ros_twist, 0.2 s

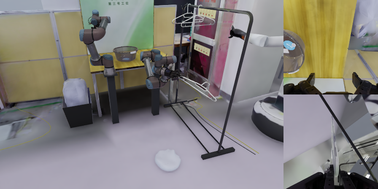R -746 -274 912, -81 -58 -5, 47 -70 54, 10. L 379 360 1165, 46 -1 -89, 1 100 -1, 88. Camera -2193 572 1614, 84 -26 -47, -31 -95 -2

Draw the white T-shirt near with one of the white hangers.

right_twist: {linear: {x: -0.115, y: 0.127, z: -0.204}, angular: {x: 0.42, y: -0.46, z: -0.42}}
right_gripper: {position: 0.000}
left_twist: {linear: {x: 0.000, y: 0.000, z: 0.000}, angular: {x: 0.00, y: 0.00, z: 0.00}}
left_gripper: {position: 0.088}
